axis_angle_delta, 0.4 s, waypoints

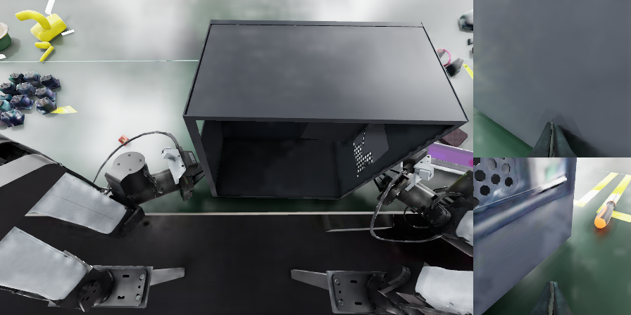R 283 -334 63, 78 56 -27, 58 -81 -2, 0. L 270 80 68, 46 -86 -23, -88 -47 -1, 0. Camera 54 6 554, 45 1 -89, 2 -100 0

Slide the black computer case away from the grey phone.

right position: 0.0 0.0 0.1; rotation: 0.35 0.13 -0.93 0.3
left position: -0.9 -3.4 2.6; rotation: -0.38 -0.47 -0.80 8.7
